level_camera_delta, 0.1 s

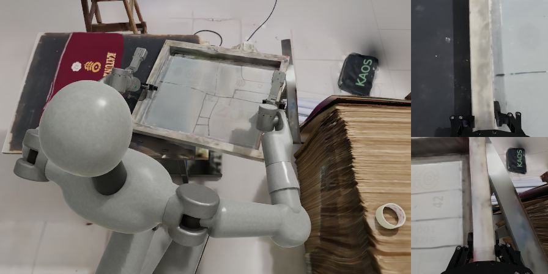R 281 1102 628, 32 69 65, 94 -15 -29, 28. L -250 1188 752, 26 86 44, 95 -14 -29, 28. Camera 1227, 0 92 39, 100 0 0

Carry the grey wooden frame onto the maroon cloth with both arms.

R500492500500500500472 L504493497500501499472
